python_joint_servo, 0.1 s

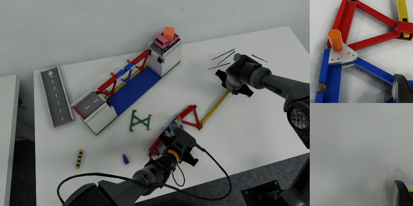R joints 4 116 -71 -26 41 79, 410 -339 31, 21 -30 -93, -83 -56 0, 17. L joints -59 117 -51 -8 -25 6, 260 -105 21, 44 -64 -62, -82 -57 0, 20. Camera 98 54 740, 41 -11 -90, -26 -97 0
right.servo_j([0.072, 2.021, -1.247, -0.462, 0.719, 1.375])
right.gripper.move(0.017)
left.servo_j([-1.026, 2.043, -0.897, -0.147, -0.438, 0.108])
left.gripper.move(0.020)

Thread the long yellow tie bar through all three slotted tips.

right.servo_j([0.133, 2.020, -1.210, -0.421, 0.717, 1.394])
right.gripper.move(0.003)
left.servo_j([-1.023, 2.047, -0.913, -0.136, -0.429, 0.101])
left.gripper.move(0.008)
